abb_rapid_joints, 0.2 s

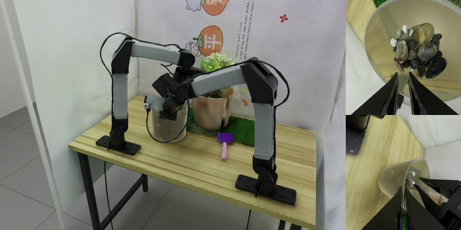R joints 87 99 73 -23 30 -39, 106 136 154, 53 55 -65, 68 18 71, 7. L joints -56 95 81 -94 -19 -37, 175 156 154, 12 41 -90, -34 -84 -43, 23. Camera -784 -325 676, 80 38 -47, 43 -90 0
T_ROB_R: MoveAbsJ [87.2,98.9,73.1,-23.0,30.2,-39.0], vmax, fine, tool0;
T_ROB_R: g_MoveTo 6.6;
T_ROB_L: MoveAbsJ [-55.6,94.7,81.4,-93.5,-19.4,-36.6], vmax, fine, tool0;
T_ROB_L: g_MoveTo 22.7;

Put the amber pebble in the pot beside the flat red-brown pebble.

T_ROB_R: g_MoveTo 1.3;
T_ROB_L: MoveAbsJ [-56.6,95.9,79.2,-94.2,-23.0,-52.7], vmax, fine, tool0;
T_ROB_L: g_MoveTo 22.1;
